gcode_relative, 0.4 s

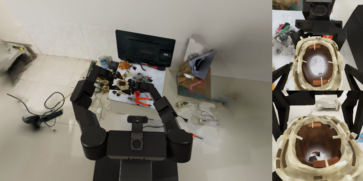R 518 121 110, 15 94 -32, 99 -16 0, 71. L 521 145 156, -10 -74 -67, -99 13 1, 99. Camera -149 3 1249, 49 1 -87, 3 -100 1

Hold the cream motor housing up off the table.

T1 G91 G1 X0.0 Y0.0 Z0.0 A0.0 B0.0 C0.0 S30.7
T2 G91 G1 X1.0 Y-1.6 Z-3.0 A-0.6 B0.1 C-0.1 S96.2
